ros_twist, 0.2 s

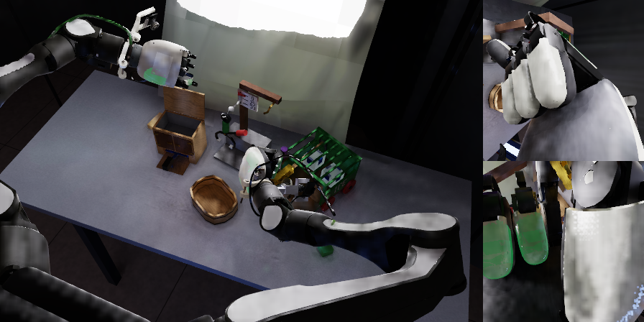R 459 -56 83, 53 -20 -83, -53 -83 -14, 17, tips 31 94 75, 35 54 80, 26 77 6, 42 73 -5, 58 70 -17. L 532 249 237, 42 2 -91, 6 -100 1, 39, tips 18 -100 73, 21 -41 88, 10 -74 11, 26 -74 1, 43 -74 -10. Camera -126 -221 880, 57 27 -77, 41 -91 0

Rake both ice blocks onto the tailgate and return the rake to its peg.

right_twist: {linear: {x: 0.013, y: -0.009, z: 0.003}, angular: {x: 0.00, y: 0.02, z: -0.01}}
right_gripper: {position: 0.000}
right_thumb: {thumb_x: 0.000, thumb_y: 0.000, thumb_z: 0.000}
right_index: {index_x: 0.000, index_y: 0.000, index_z: 0.000}
right_middle: {middle_x: 0.000, middle_y: 0.000, middle_z: 0.000}
right_ring: {ring_x: 0.000, ring_y: 0.000, ring_z: 0.000}
right_little: {little_x: 0.000, little_y: 0.000, little_z: 0.000}
left_twist: {linear: {x: 0.000, y: 0.000, z: 0.000}, angular: {x: 0.00, y: 0.00, z: 0.00}}
left_gripper: {position: 0.045}
left_thumb: {thumb_x: 0.000, thumb_y: 0.000, thumb_z: 0.000}
left_index: {index_x: 0.000, index_y: 0.000, index_z: 0.000}
left_middle: {middle_x: 0.000, middle_y: 0.000, middle_z: 0.000}
left_ring: {ring_x: 0.000, ring_y: 0.000, ring_z: 0.000}
left_little: {little_x: 0.000, little_y: 0.000, little_z: 0.000}
